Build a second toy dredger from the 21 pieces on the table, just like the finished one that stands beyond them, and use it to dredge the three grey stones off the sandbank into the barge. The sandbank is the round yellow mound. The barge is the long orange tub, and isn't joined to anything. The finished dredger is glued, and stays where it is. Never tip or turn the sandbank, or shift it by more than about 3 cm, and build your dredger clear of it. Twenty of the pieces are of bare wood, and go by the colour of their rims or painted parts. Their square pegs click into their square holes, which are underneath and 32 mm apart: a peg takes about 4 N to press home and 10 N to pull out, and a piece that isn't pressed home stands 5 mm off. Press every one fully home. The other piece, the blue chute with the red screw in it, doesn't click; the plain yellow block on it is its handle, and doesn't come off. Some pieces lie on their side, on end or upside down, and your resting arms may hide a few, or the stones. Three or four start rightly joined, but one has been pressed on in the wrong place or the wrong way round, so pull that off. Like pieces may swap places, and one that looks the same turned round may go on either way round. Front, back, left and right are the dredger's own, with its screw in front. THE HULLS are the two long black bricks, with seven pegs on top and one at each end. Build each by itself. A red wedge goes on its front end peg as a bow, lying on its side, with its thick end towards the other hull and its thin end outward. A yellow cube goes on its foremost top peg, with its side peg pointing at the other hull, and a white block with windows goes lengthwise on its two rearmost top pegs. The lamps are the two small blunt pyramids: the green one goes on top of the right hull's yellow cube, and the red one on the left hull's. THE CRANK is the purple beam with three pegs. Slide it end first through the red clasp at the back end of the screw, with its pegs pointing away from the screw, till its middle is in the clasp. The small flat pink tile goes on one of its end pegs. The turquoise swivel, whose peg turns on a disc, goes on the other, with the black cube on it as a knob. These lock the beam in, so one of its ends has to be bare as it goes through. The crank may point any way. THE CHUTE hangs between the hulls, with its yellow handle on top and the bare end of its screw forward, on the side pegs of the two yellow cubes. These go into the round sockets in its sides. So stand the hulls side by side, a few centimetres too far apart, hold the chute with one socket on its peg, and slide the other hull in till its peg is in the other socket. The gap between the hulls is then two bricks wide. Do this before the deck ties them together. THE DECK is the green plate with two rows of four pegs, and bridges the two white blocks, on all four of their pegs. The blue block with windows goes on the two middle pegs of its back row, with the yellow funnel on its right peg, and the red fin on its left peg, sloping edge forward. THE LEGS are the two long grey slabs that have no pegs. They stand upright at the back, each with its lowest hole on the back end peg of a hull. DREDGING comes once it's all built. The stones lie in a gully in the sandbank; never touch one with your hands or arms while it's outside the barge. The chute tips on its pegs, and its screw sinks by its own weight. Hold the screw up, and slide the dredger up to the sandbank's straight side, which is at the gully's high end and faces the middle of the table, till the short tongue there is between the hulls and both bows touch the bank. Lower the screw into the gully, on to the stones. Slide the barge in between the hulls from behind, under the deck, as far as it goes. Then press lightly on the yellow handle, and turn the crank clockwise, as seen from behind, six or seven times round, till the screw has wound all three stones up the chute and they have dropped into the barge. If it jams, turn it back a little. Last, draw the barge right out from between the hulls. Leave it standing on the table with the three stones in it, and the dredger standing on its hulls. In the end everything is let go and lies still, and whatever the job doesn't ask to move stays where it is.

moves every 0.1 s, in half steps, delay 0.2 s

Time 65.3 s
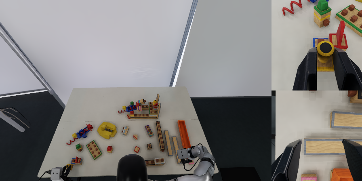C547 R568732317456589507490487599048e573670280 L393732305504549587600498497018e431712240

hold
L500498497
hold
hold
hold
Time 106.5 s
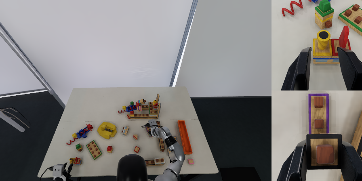C547 R529739366482587547593499537031e556695308 L393733309503551586600500497032e430712242

R506522483491500497490
R506522483491500497490
R506522483491500497490
R504510487493500499490
R501498493497500500490
R501494493
R501488493
R493490499
R484490504
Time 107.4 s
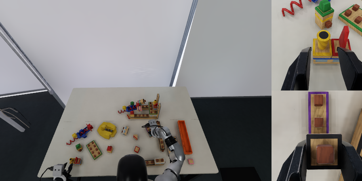C547 R529739365483587546593499536031e556695308 L393733309503551586600500497032e430712242

R486494509
R493500504
R497504503
R497506503
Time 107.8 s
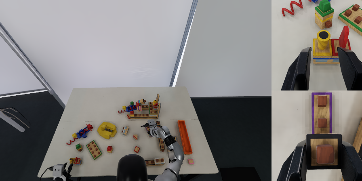C547 R528739365483588545593499537031e555695308 L393733309503551586600500497032e430712242

R500508500
R500508500
R503514494496500499490
R504518490494500497490
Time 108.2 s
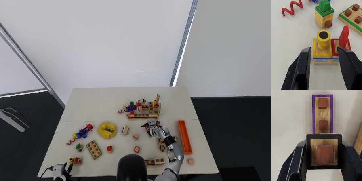C547 R528739366482587546593500536031e555695309 L393733309503551586600500497032e430712242

R504522487491500497490
R506524486491498497490
R504522484491498497490
R504522484493498496490
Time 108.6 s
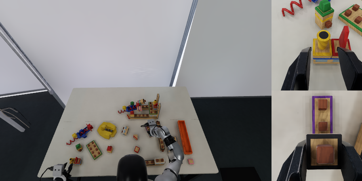C547 R528739366482587546593500536031e555695309 L393733309503551586600500497032e430712242

R506522483493500496490
R504522484491500497490
R503522483491500497490
R506524483491500497490
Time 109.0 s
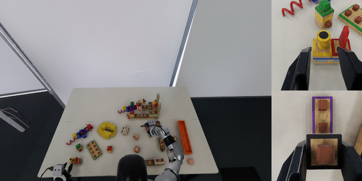C547 R527739366482587547593499537031e555695309 L393733309503551586600500497032e430712242

R504522484491500497490
R504522484491500497490
R506524483491500497490
R504522484491500497490
R504522484491500497490
R506522483491500497490
R504522484491500497490
R503510489493500499490
R503498494497500500490
R501494493
R501488493
R501490490
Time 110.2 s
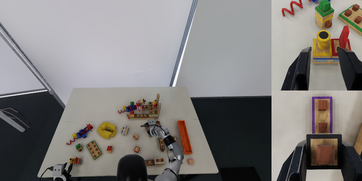C547 R528739366483587546593499537031e555695309 L393733309503551586600500497032e430712242

R503490489
R499494493
R499500496
R496504499
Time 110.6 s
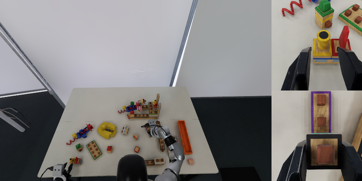C547 R529739364484588545593499537031e556695308 L393733309503551586600500497032e430712242

R497504500
R497506500
R499508499
R500514494497498500490
